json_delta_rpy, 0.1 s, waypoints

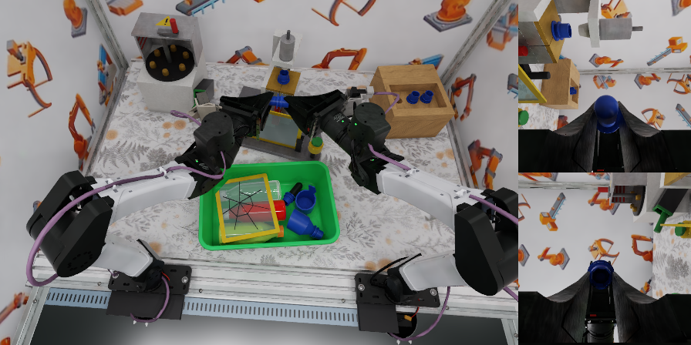R 359 -20 284, 75 66 -1, -1 0 -100, 25. L 367 38 284, 95 -31 0, 0 0 100, 22. Camera -131 35 850, 47 1 -88, 5 -100 1

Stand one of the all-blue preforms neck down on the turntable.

{"right": {"position": {"x": 0.3, "y": 0.5, "z": -0.3}, "rotation": {"roll": 0.3, "pitch": -0.4, "yaw": -0.2}, "grip": 0.40}, "left": {"position": {"x": 0.2, "y": -0.3, "z": 0.3}, "rotation": {"roll": 0.2, "pitch": -0.1, "yaw": -0.6}, "grip": 0.10}}
